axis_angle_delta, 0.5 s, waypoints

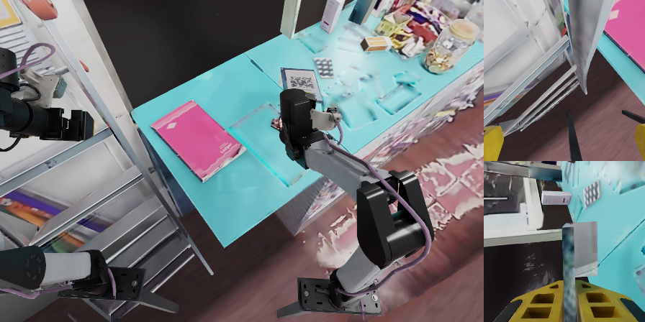R 479 -205 213, 91 -30 -29, -30 3 -95, 6. L 274 357 300, 46 -1 -89, 2 -100 2, 94. Camera -90 -42 827, 50 1 -86, 5 -100 2

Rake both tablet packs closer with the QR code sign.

right position: 18.2 -9.9 0.0; rotation: -0.35 -0.86 0.38 5.8; gripper: 0.0
left position: 0.0 0.0 0.0
